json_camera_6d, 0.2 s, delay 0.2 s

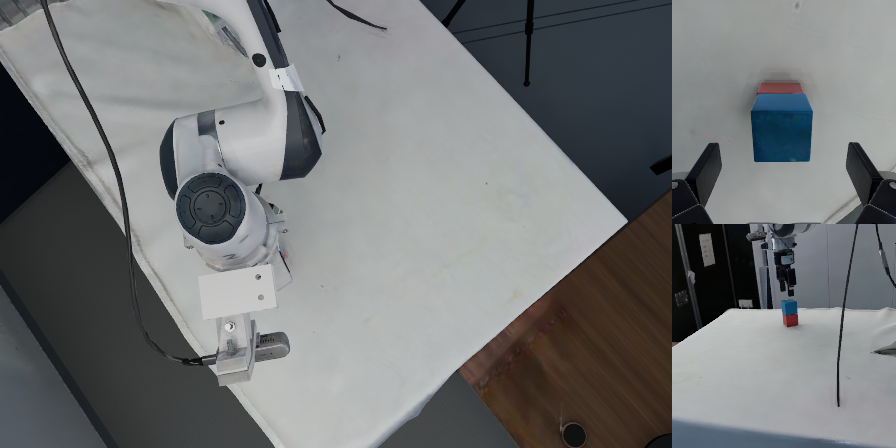R -126 53 812, 0 20 98, -27 94 -20, 88. Camera 934, 0 -20 -98
{"arm": {"position": [-0.126, 0.053, 0.812], "rotation": [0.963, 0.263, -0.053, -0.269, 0.943, -0.197], "gripper": 0.088}}

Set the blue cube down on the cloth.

{"arm": {"position": [-0.126, 0.055, 0.824], "rotation": [0.963, 0.264, -0.051, -0.269, 0.944, -0.193], "gripper": 0.088}}
